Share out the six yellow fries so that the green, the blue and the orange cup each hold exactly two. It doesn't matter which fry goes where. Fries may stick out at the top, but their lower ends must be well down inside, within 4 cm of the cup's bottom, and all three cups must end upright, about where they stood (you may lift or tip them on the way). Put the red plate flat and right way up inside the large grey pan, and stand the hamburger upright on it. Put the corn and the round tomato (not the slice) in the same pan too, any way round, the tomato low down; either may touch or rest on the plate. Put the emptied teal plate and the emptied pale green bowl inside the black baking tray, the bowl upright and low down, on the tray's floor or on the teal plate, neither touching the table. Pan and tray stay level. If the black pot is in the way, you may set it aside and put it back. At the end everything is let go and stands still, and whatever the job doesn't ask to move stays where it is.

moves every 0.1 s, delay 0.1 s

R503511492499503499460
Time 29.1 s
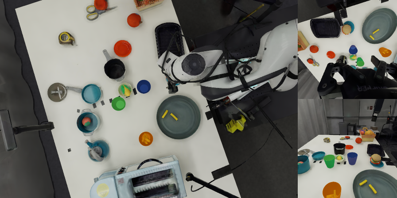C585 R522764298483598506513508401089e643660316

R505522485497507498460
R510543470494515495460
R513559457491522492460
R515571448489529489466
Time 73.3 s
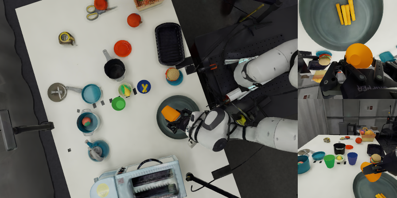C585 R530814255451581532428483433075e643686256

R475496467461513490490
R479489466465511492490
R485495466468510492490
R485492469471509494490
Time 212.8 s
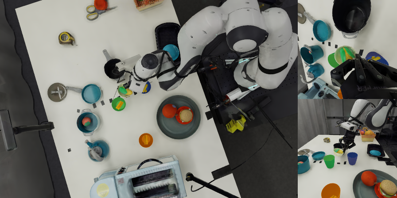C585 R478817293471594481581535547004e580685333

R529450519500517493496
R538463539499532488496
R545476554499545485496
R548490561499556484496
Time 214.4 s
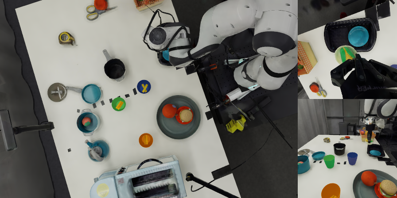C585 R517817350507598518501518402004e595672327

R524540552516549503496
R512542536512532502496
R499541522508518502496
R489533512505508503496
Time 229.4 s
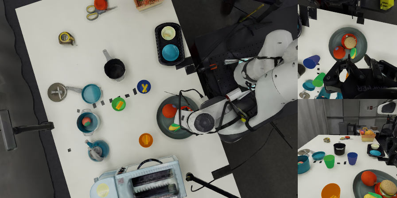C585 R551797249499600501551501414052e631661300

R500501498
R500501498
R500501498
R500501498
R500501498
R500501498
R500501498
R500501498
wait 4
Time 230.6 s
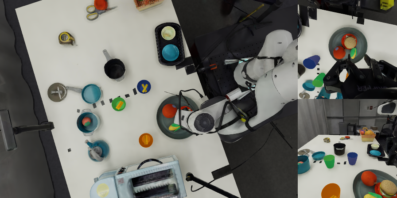C585 R551798249500600500551501414052e631661300

hold
hold
hold
hold
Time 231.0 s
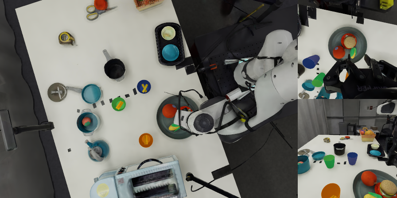C585 R551797248500600500551500414052e630661300

hold
hold
hold
hold
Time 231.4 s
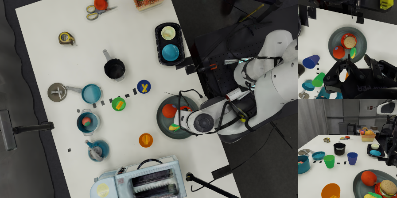C585 R551797248500600500551500414052e630661300

hold
hold
hold
hold
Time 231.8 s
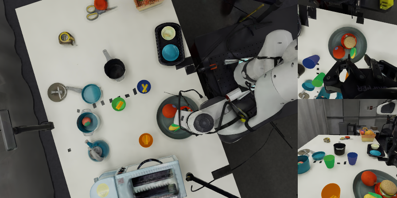C585 R551797248500600500551500414052e630661300

hold
hold
hold
hold
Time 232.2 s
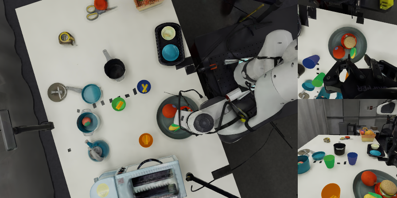C585 R551797248500600500551500414052e630661300

done
